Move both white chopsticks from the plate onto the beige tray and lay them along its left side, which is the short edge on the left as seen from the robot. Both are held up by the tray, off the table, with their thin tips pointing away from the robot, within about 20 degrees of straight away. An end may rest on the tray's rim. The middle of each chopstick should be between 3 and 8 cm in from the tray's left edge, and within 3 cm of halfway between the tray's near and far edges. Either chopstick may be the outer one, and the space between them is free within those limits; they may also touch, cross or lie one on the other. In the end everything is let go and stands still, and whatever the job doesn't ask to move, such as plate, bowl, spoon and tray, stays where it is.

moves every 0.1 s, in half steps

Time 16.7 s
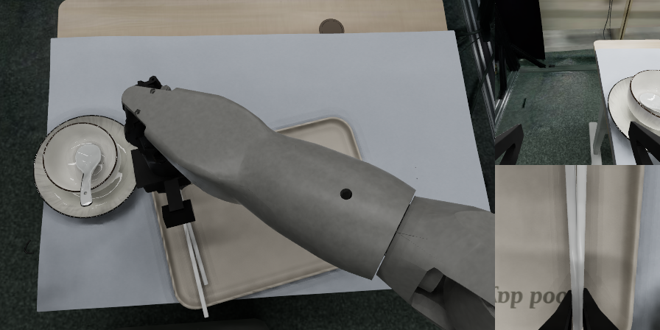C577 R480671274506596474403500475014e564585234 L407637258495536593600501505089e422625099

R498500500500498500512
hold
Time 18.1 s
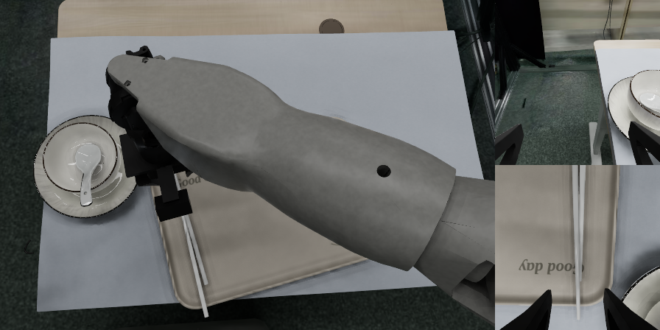C577 R480654276507597475404500473043e569576238 L407637258495536593600501505089e422625099

R500504496
hold
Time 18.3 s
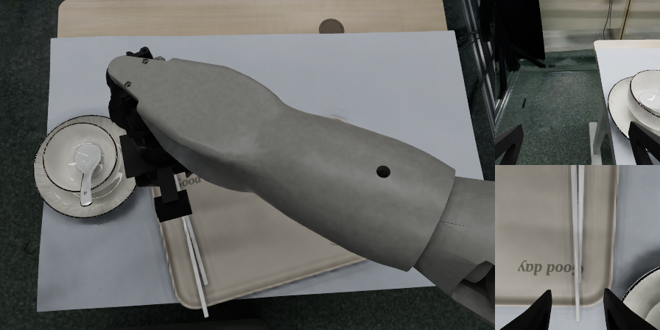C577 R480654276506596474404499474043e569576238 L407637258495536593600501505089e422625099

hold
hold
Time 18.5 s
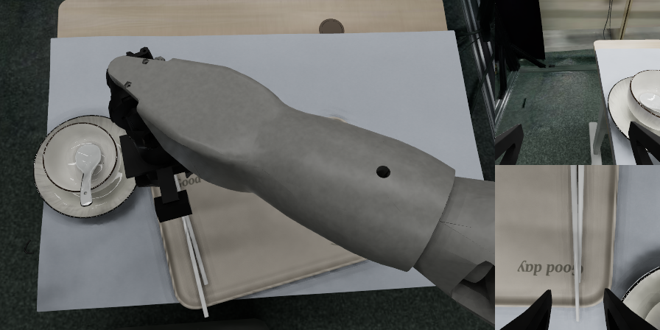C577 R480654276506596474404499474043e569576238 L407637258495536593600501505089e422625099

hold
hold
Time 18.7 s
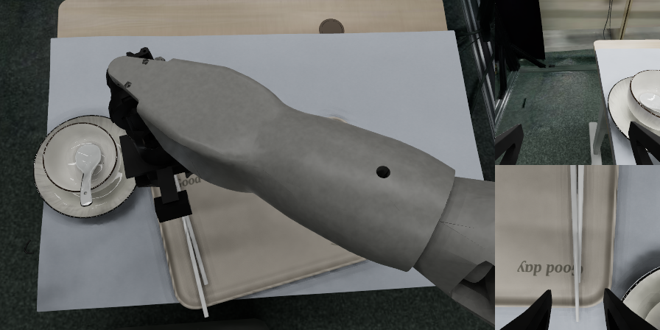C577 R480654275506596474404499474043e569576238 L407637258495536593600501505089e422625099

hold
hold
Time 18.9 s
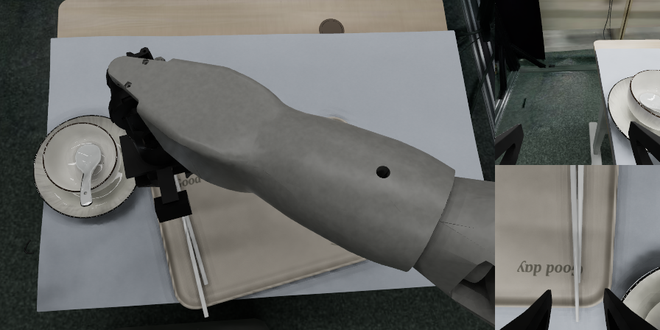C577 R480654275506596474404499474043e569576238 L407637258495536593600501505089e422625099

hold
hold
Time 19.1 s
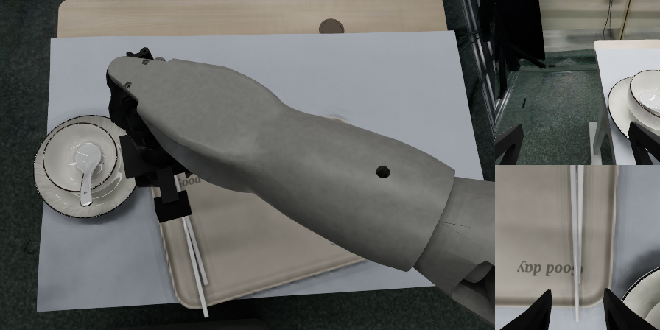C577 R480654275506596474404499474043e569576238 L407637258495536593600501505089e422625099

hold
hold
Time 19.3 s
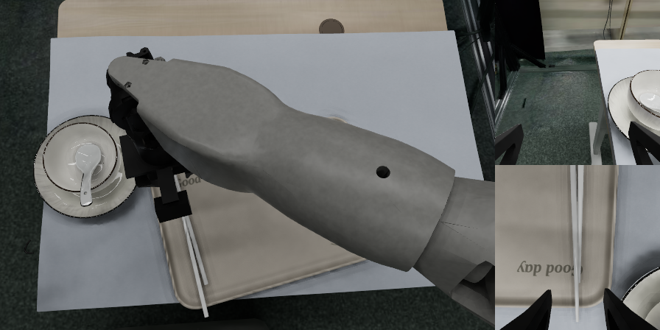C577 R480654275506596474404499474043e569576238 L407637258495536593600501505089e422625099

done
